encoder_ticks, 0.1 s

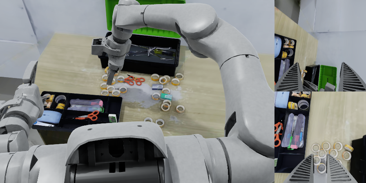R joints 12 -5 -117 -58 59 -41 44, 610 47 93, 11 23 -97, 99 -11 8, 36. L joints 126 -12 -10 -167 -96 12 56, 440 266 277, 93 3 -36, 36 2 93, 119. Camera -169 -13 903, 65 -5 -76, -8 -100 0
2189,1986,713,1383,2724,1577,2553,36,3481,1915,1936,151,957,2180,2680,119

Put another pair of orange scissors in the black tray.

2179,1915,683,1394,2680,1682,2575,39,3481,1915,1936,151,957,2180,2680,119
